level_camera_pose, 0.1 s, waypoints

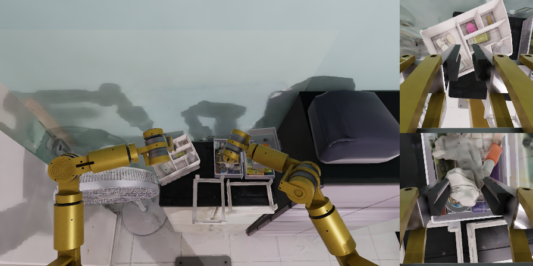R 159 1178 506, 9 94 33, 99 -7 -8, 44. L -136 1020 489, 0 95 31, 100 -3 9, 17. Camera 1273, 1 87 50, 100 -1 0
R540794376509594533599493492044 L466755372500595531600497509017

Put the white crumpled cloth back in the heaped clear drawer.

R540794376509594534599493492066 L466755372500595530600497509016
